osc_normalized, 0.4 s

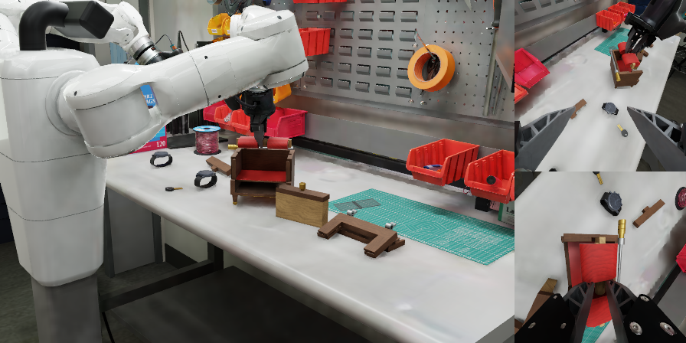R 524 -14 157, 27 20 -94, 75 57 34, 16. L 488 241 222, 35 -57 -74, -86 -51 0, 82. Camera -434 -978 471, 67 69 -28, 72 -70 0

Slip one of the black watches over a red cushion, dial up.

[-0.069, 0.020, 0.025, -0.001, 0.003, -0.044, 1.00, 0.009, 0.011, -0.018, 0.071, -0.039, -0.033, -0.99]
